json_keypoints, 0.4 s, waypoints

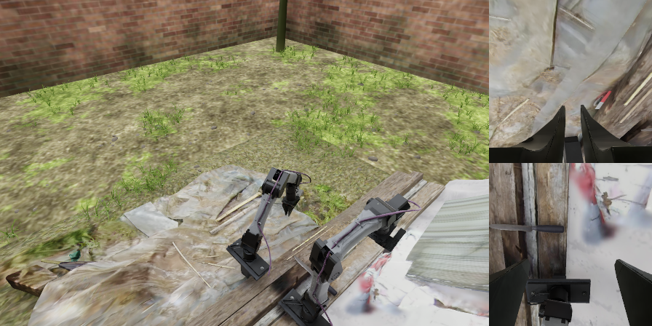R 275 -229 413, 45 0 -90, 0 -100 0, 87. L 382 261 82, 1 -16 -99, 21 -97 15, 16. Camera -523 -376 1310, 52 59 -62, 75 -66 0
{"right": {"points": [221.7, -229.0, 520.1, 275.3, -175.6, 412.8, 275.1, -282.6, 412.7]}, "left": {"points": [381.5, 279.5, 200.3, 385.9, 243.4, 84.6, 378.5, 278.0, 79.0]}}

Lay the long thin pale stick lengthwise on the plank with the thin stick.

{"right": {"points": [221.7, -229.0, 520.3, 275.5, -175.5, 413.0, 275.2, -282.5, 413.0]}, "left": {"points": [300.3, 422.2, 221.3, 316.3, 394.8, 103.6, 297.3, 432.9, 99.9]}}
